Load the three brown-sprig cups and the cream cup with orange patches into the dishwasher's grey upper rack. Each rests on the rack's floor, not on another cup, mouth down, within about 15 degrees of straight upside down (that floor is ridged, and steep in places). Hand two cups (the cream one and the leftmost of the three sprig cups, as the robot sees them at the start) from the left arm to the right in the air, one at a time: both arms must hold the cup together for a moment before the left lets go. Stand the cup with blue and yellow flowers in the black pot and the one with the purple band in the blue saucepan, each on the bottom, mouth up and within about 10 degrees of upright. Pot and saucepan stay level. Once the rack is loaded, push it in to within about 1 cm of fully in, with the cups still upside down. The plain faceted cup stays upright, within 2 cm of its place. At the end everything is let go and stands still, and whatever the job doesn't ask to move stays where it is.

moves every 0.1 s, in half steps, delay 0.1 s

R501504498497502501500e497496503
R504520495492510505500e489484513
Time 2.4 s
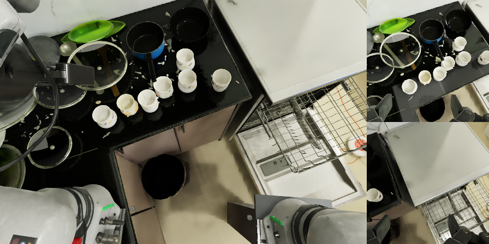C571 R594583308501588547600503493089e572535158 L445583293503588548600500494089e413566153

R508542490482522513500e473468531
R513568483471536521500e456446554
R520594475459552529500e439424582
R523614468448566536500e430406612
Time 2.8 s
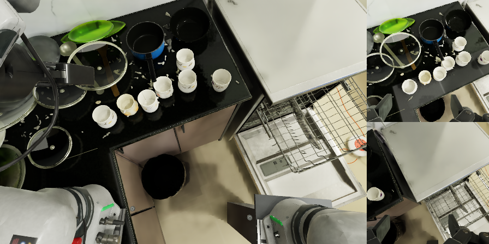C571 R594589306499591541598509483089e570532162 L445583293503588548600500494089e413566153

R519632460439578543500e430394645
R511642455432588551500e443388673
R498644450425598557500e463390700
R480642450418606563500e491396723
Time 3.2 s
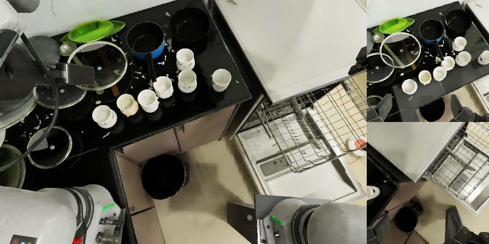C571 R595608299488598517581520445089e562520177 L445583293503588548600500494089e413566153

R461634455414610570500e524410738
R441622463412612576500e560426743
R425604478411614584500e598448738
R413582497411612588500e633472726
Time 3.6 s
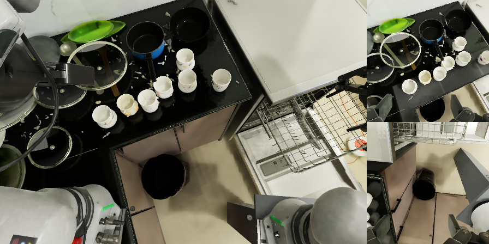C571 R588629289458590494532509406089e562508205 L445583293503588548600500494089e413566153

R407558520411610595500e663496703
R408530544416604599500e685520677
R416506569421598603500e699540646
R435484587426590605500e702560615
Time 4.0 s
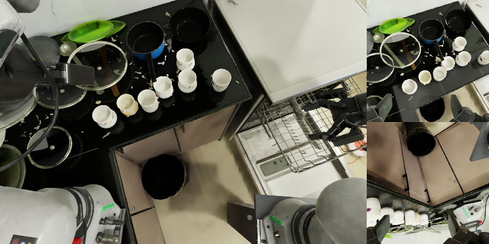C571 R573639289420560496482471406089e580506230 L445583293503588548600500494089e413566153

R456464601432584607500e703574581
R475444612443576607500e699582550
R497436614456564601500e686588523
R515434608466554590500e661586505
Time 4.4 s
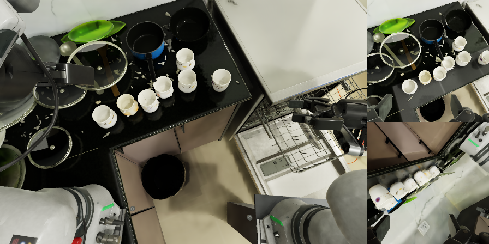C571 R565636299404519521472431433089e603514243 L445583293503588548600500494089e413566153

R526438595473544577500e631578494
R530444578480532563500e601564487
R527456557489522545500e570546486
R522466538495512530500e543530488
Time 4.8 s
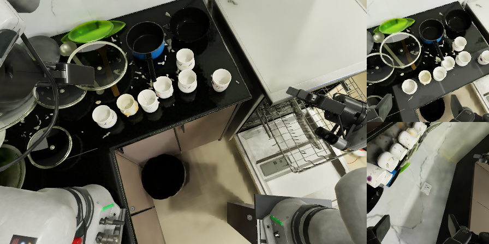C571 R566630311409490541486415449089e621523243 L445583293503588548600500494089e413566153

R516474525497506518500
R513478518498504510500
R511480515499502508500
R510480512500502506500
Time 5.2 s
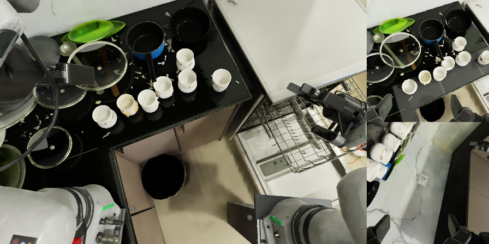C571 R568628314412484544491414450089e626526243 L445583293503588548600500494089e413566153

R511482511500502506500
R510486508
R507490505
R504496501
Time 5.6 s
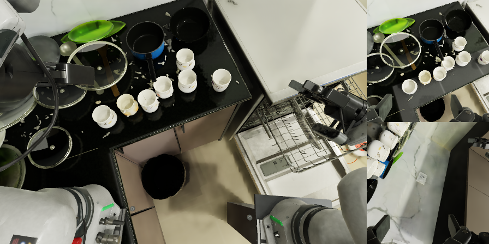C571 R569626315412482544492414450089e626526242 L445583293503588548600500494089e413566153

hold
hold
L489502502500492500500
L478504507500486500500
L448510514500466500500
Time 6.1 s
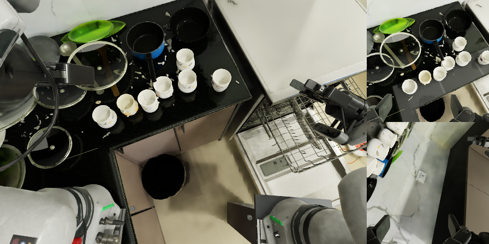C571 R569626315412482545493413450089e626526242 L445583293503588548600500494089e414566153

L419512521500448500500
L389518529501428503500
L369520536501416503500e621464514
L359522541500408504500e636442530
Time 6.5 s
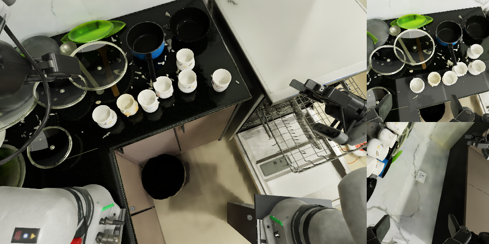C571 R569626315413482545493413450089e626527242 L434585296493588546598498518089e424565153

L356522542501406503500
L375532543496408499500
L392542543493410495500
L441568542489416485500
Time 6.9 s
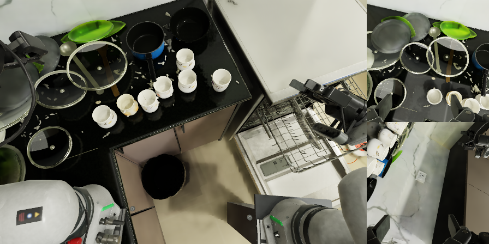C571 R569626315413482545493413450089e626527242 L414589300473588539580498560089e443557158

L486588544485424473500
L544614547481432459500
L582632550479436449500
L605644550479438443500
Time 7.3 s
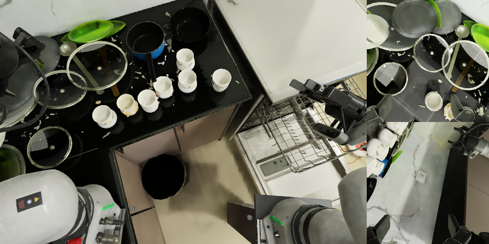C571 R569626315413482545493413450089e626527242 L409601304471593524555495584089e454542170

L613650551478440440500
L613652551478440440500
L611654551475442441500
L605652550479448449500
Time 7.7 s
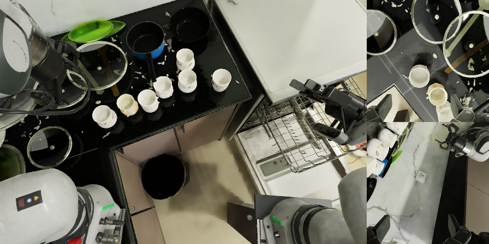C571 R569626315413482545493413450089e626527242 L423622309494599510526492596089e450522189

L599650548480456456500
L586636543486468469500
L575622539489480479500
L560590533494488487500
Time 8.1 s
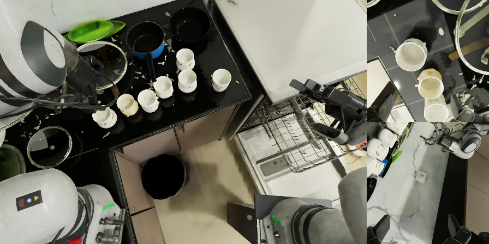C571 R569626315413482545493413450089e626527242 L437646313516599502502498600089e439508220

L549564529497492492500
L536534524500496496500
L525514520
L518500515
